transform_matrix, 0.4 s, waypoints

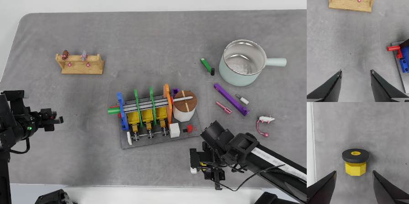R 147 -144 48, -1 20 -98, 100 1 -1, 44. L 251 332 214, 59 -9 -80, 2 -99 12, 33. Camera -1 2 866, 41 4 -91, 2 -100 -3
right matrix: -0.007 1.000 -0.013 0.147 0.980 0.010 0.199 -0.144 0.199 -0.011 -0.980 0.048; gripper: 0.044
left matrix: 0.805 0.016 0.594 0.251 0.087 -0.992 -0.091 0.332 0.587 0.125 -0.800 0.214; gripper: 0.033

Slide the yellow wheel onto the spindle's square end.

right matrix: 0.003 1.000 -0.006 0.148 0.981 -0.002 0.195 -0.139 0.195 -0.006 -0.981 0.024; gripper: 0.043
left matrix: 0.805 0.017 0.593 0.251 0.086 -0.992 -0.089 0.332 0.587 0.123 -0.800 0.214; gripper: 0.034
